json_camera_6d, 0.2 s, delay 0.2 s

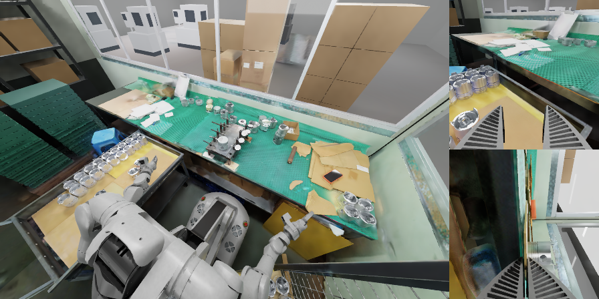R 600 441 921, 85 -38 36, 2 -66 -75, 3. L -606 69 1106, -29 -43 86, 95 -24 20, 59. Camera 1157, 0 -65 -76
{"right": {"position": [0.600, 0.441, 0.921], "rotation": [-0.524, -0.649, 0.552, 0.025, -0.659, -0.751], "gripper": 0.003}, "left": {"position": [-0.606, 0.069, 1.106], "rotation": [-0.122, -0.871, -0.476, 0.950, -0.242, 0.200], "gripper": 0.059}}

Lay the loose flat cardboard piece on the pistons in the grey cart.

{"right": {"position": [0.575, 0.423, 0.900], "rotation": [-0.533, -0.644, 0.548, 0.028, -0.662, -0.749], "gripper": 0.000}, "left": {"position": [-0.584, 0.063, 1.097], "rotation": [-0.046, -0.870, -0.491, 0.968, -0.159, 0.192], "gripper": 0.060}}
